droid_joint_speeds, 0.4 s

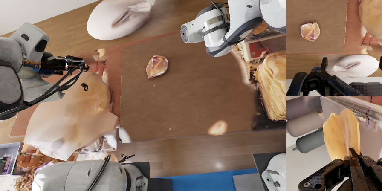R joints 10 36 8 -109 -84 112 68, 652 -315 196, 37 -82 -44, 11 51 -85, 4. L joints -1 -63 10 -161 7 126 2, 348 356 483, 47 -1 -88, 1 100 0, 87. Camera -3 -2 856, 46 25 -85, -3 -95 -30

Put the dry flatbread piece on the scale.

[-0.11, 0.35, -0.06, 0.61, 0.24, -0.16, -0.26, 1.00, 0.00, 0.00, 0.00, 0.00, 0.00, 0.00, 0.00, 0.01]
